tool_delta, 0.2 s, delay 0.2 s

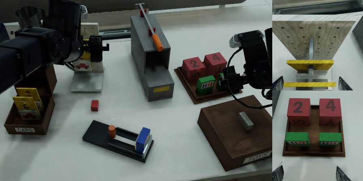R 247 481 494, -22 71 67, 95 1 30, 59. L -146 454 563, 2 65 76, 100 -1 -2, 64. Camera 602, 0 73 68, 100 0 0

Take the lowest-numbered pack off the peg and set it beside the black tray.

R500500500500500500501 L490500487501500499443
